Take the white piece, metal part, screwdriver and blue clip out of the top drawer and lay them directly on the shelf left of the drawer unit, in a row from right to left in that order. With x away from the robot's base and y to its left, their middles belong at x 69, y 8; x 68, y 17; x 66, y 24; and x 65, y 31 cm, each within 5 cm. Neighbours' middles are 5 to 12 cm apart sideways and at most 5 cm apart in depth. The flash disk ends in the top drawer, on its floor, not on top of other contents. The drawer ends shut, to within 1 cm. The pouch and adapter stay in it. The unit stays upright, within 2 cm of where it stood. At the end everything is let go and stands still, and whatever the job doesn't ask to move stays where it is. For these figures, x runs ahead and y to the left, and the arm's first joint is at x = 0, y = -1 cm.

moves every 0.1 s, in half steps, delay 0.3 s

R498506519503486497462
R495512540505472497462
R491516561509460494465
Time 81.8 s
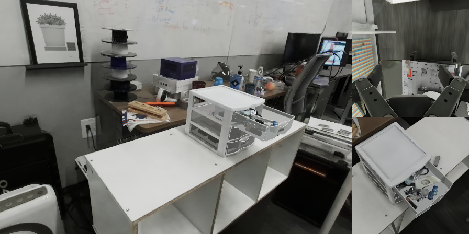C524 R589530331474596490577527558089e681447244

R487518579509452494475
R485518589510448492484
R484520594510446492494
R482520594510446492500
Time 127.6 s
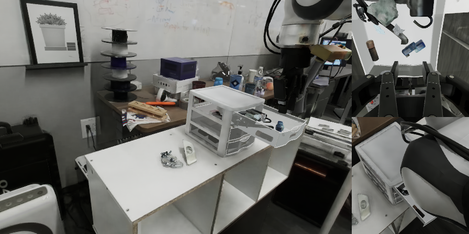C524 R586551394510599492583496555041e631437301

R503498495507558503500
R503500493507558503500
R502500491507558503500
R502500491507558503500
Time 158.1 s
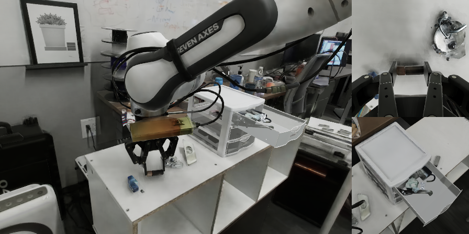C524 R495594373512599496595490531046e581481314

R500502500498502500515
R500500500498502502515
R500500498500502500509
hold
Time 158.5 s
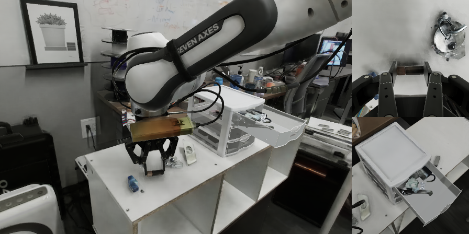C524 R495594373512599496595490531049e581481314

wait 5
R500476498
R502452498
R507414503
R517380504
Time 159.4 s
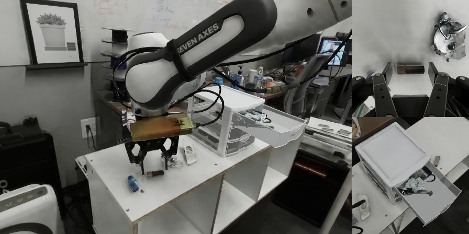C524 R495594373511599496595491530061e581481314

R540370514498486498476
R559374524498470498476
R582390535499458496479
R602408543499450494489
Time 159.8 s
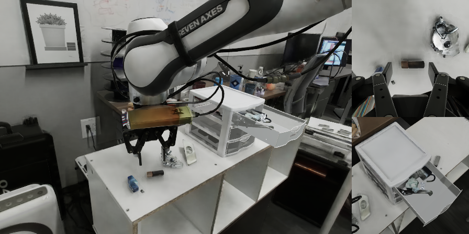C524 R493585374509600497595492531059e583477313

R613416544499446494500
R614418544499444494500
R614418540499444496500
R611416537499444496500
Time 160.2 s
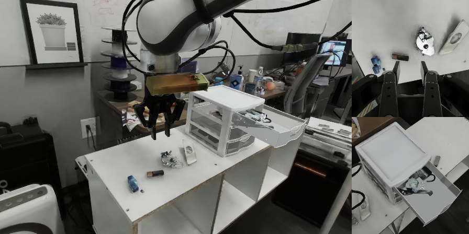C524 R499569381508600499587494548036e589468313

R610416533499444496500
R608416533499442496500
R606426532499444496500
R604436532499446496500
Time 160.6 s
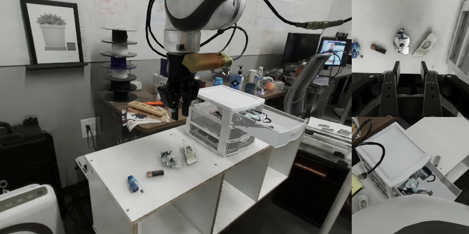C524 R512558391507600501572494570036e597460314

R587454521499458496500
R587464521499458496500
R588470525499456494500
R579474521499462494500
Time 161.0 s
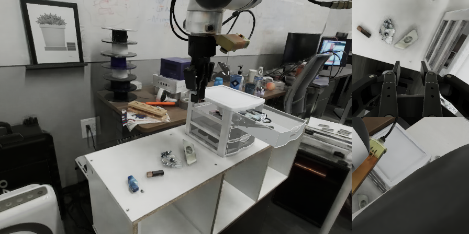C524 R523547399505600503551495586036e604454314

R584478526499462496500
R589482531499458496500
R582486527499462496500
R585488530499460496500
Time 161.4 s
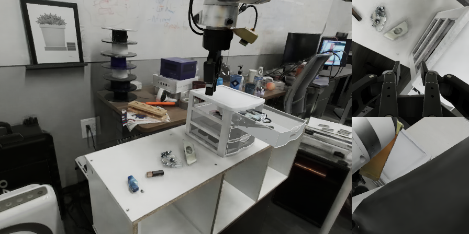C524 R533544404505600504534495594036e609451315

R588490534500458498500
R578492529502462498500
R581492533502462500500
R582492537502458500500
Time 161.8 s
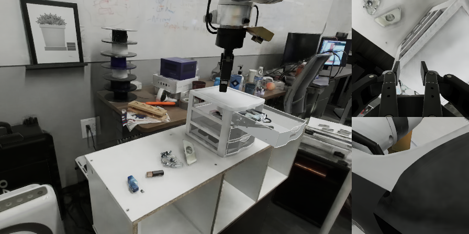C524 R543543411504600503517496599036e613450317

R573492533502462500500
R576492536502460500500
R577492540502458502500
R567492534502462502500
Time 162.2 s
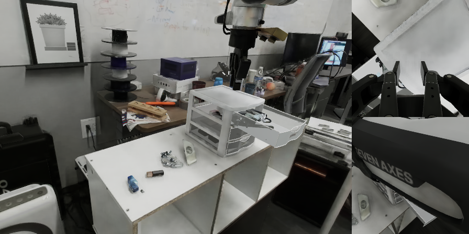C524 R554543418504600503498497600036e617450318

R572492537500462502500
R573492541500458502500
R564492537500462502500
R565498541501460504500
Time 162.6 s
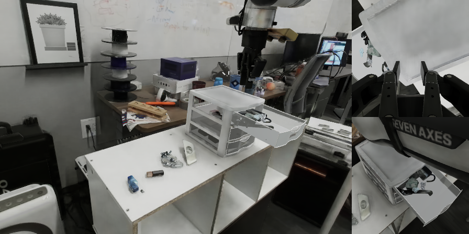C524 R565543424503600503480497598036e620450321

R563504545501456504500
R548506538501464504500
R546522541499462504500
R545538545498456502500
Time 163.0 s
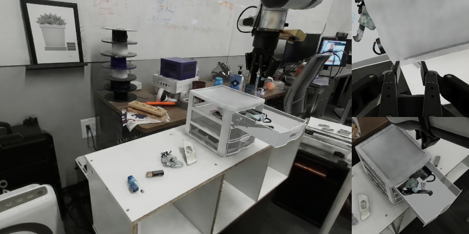C524 R575543430503600503461498592036e624450323

R531534536498464502500
R529548537500464502500
R526560535501460504500
R521552530501464504500
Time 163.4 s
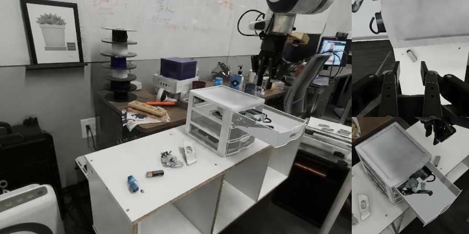C524 R584546435502600502444499583036e626451325

R523562528500464502500
R522570526498462502500
R517564523500464502500
R520572524500462502500
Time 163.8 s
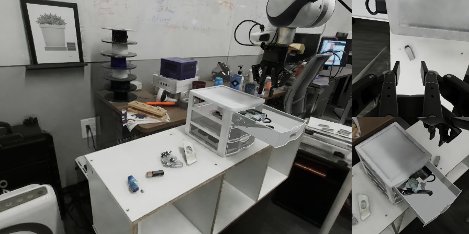C524 R589555439501600502431499572036e627454330

R522578526500458502500
R520568524500462502500
R517574523502472502500
R513574520502480500500
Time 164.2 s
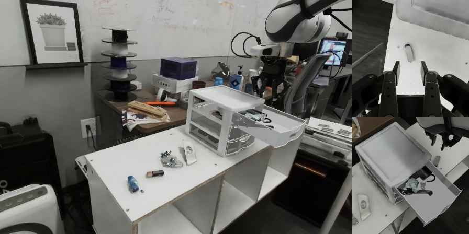C524 R592565441500600500419500559036e627459334

R508570517502484500500
R505564515502488500500
R503552514504492499500
R503542514504494499500
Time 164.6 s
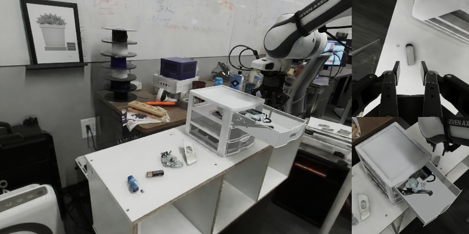C524 R594577442499600499412499548036e628463338

R503532514504494499500
R503524512504494499500
R505520511504494499500
R505518511
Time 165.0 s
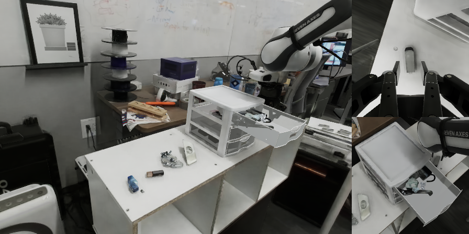C524 R594586442499600499411499546036e627467341

R505518511
R505518511
R505514511
R505510511
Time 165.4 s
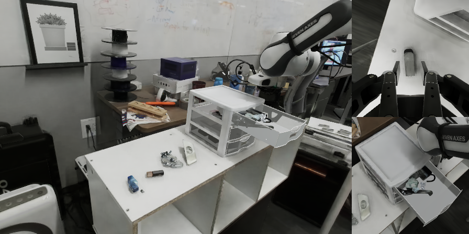C524 R594590443499600500411499546036e627469342

R505504511
R504500509
R504498509
R504498509
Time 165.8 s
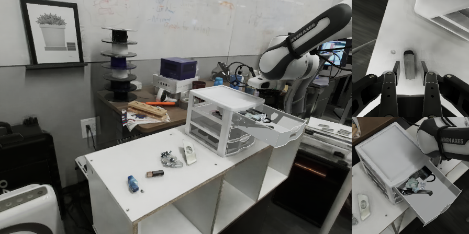C524 R594592443499600500411499546036e627470343

R504498507
R501500506
hold
hold
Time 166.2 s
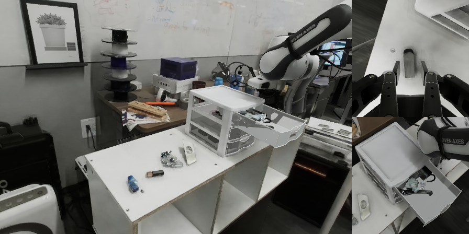C524 R595592443499600501411499545036e627470343

hold
hold
hold
hold
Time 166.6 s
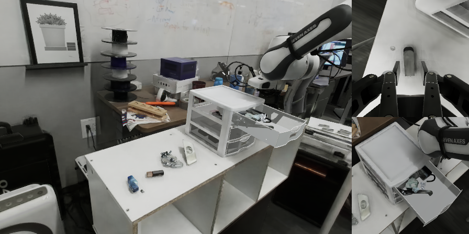C524 R595592444499600501410499544036e628470344

hold
R500506500
R500512500
R500512502
R502516498
R501516496
R503512495
R503506495
R503502495
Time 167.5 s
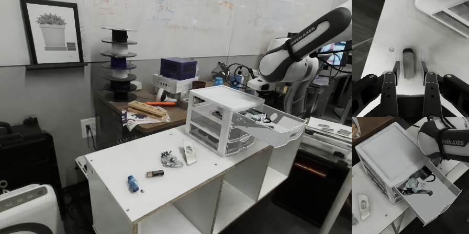C524 R595594444499600501410499544036e627471344

R503500495
R503500495
R503500495
R503500495
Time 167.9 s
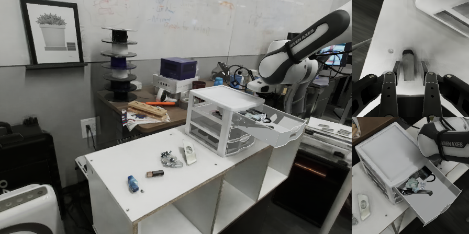C524 R595595444499600501410499544036e627472345

R503500495
R503500495
R503498497
R502498498
R502496498
R502496498
R502496498
R502496498
R502496498
R502496498
hold
R502498500500502500464
R500500500500502500464
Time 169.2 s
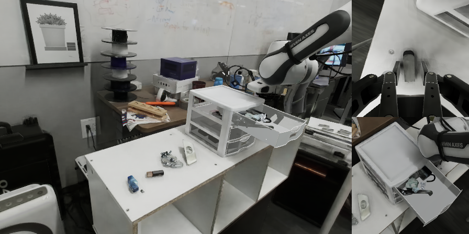C524 R595595444499600501410499544036e627472344

R500500500500502500467
R498500500500502500476
R498502500498500500483
R498502500500500500483
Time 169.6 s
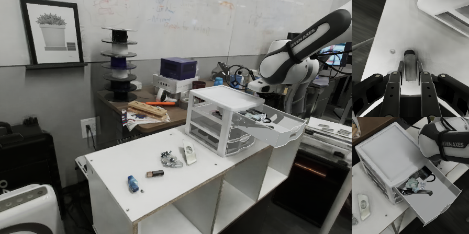C524 R595595443499600501410499544020e627471344

R498502500500500500483
hold
R498484500
R498466500
R498434498
R499406496
R499386486496514499490
R497378478494528499490
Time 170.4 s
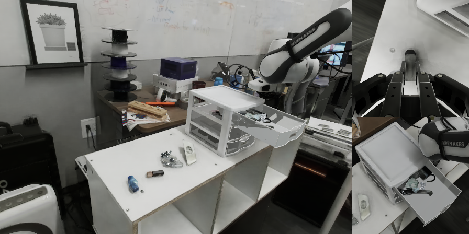C524 R595593444499600502410498544017e628470344

R495376470494540499490
R492378465494548499490
R491380461494552501490
R489380461494554501490
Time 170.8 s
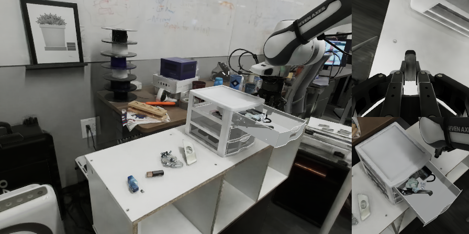C524 R595578445499600503414498551017e629464339

R488388456494554501490
R487396450494554501490
R482416437497554503490
R479430425497554503490
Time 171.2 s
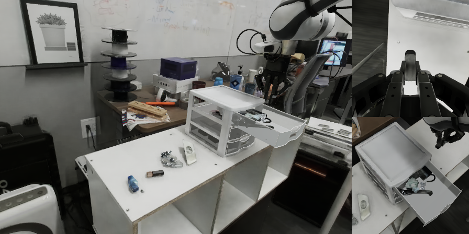C524 R594559442500600503430498571017e629456332

R475452407495554503490
R472468396495554503490
R479482415495540503490
R478490413497536503490
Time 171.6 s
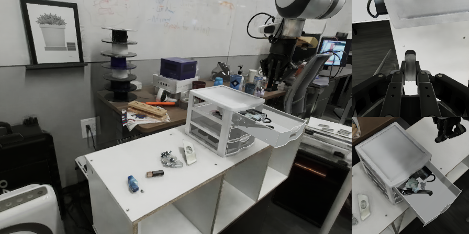C524 R592546436501600504452497588017e629450325

R478496411497538503490
R478500421498534502490
R473500418501536504490
R470498414503538503490
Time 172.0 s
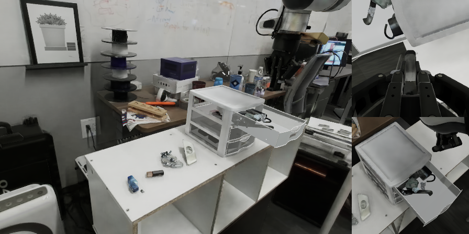C524 R588544424502600501472499596017e630444316

R475496424503536503490
R475496417503536503490
R474494414503538503490
R477494423503534503490
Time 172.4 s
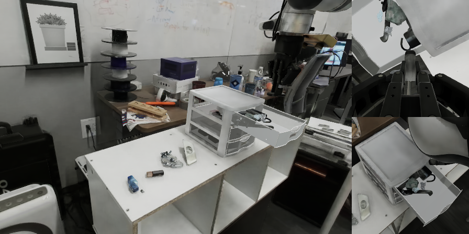C524 R584545412502600500490500599017e632440309

R477506423502536502490
R475516424502536502490
R479542445502526502490
R486560466502516502490
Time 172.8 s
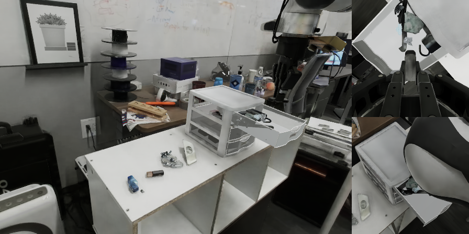C524 R581545400502600500508500600017e634437302

R493550487502508502490
R496550499
R493546506
R492540508
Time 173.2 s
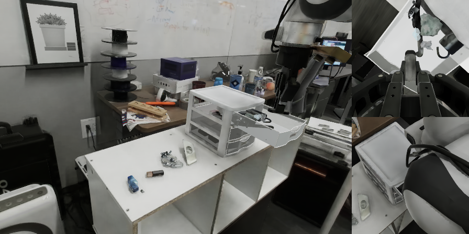C524 R579551391501600500521500598017e635436298

R493536506
R493532506
R493526506
R493518506
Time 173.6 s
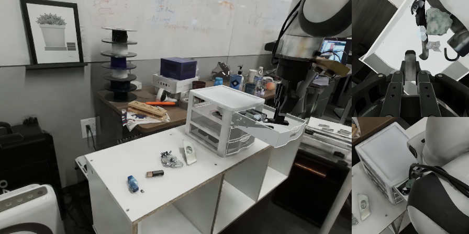C524 R580558390501600500522500598017e634436300

R494516508
R494516508
R493518506
R493520506
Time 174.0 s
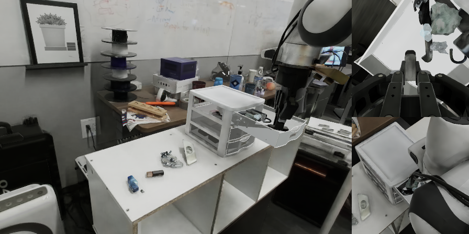C524 R580562389501600500522500598017e633437301

R494518508
R492512510
R490506510
R490502512
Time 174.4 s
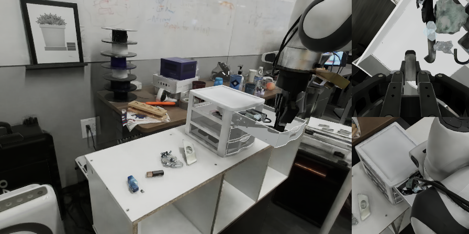C524 R581564388501600500522500598017e633437301

R490502512
R490502510
R492502510
R494500508
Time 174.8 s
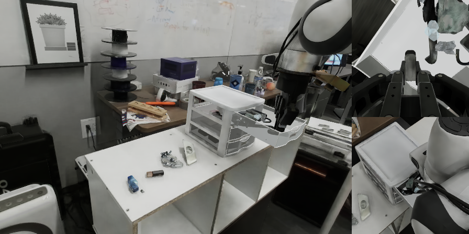C524 R581565388501600500522499598017e633437301

R493498506
R495498503
hold
hold
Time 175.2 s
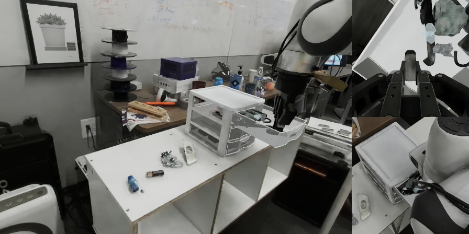C524 R580566389501600501522499597017e632437302

hold
hold
hold
hold
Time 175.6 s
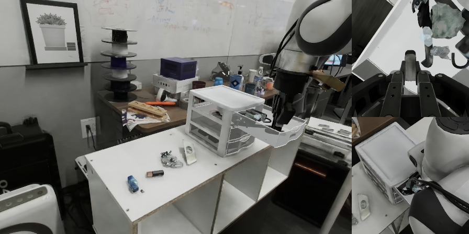C524 R579566389501600501522499597017e632437302

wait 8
R502498500500498500514
R502498500500498500514
R502498500500498500514
R502498500500498500506
hold
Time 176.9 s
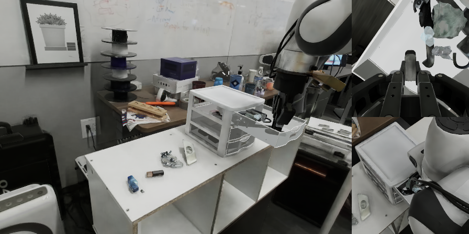C524 R579566389501600501522499597021e632437302

hold
R500476500
R500452500
R502418500
R505392497
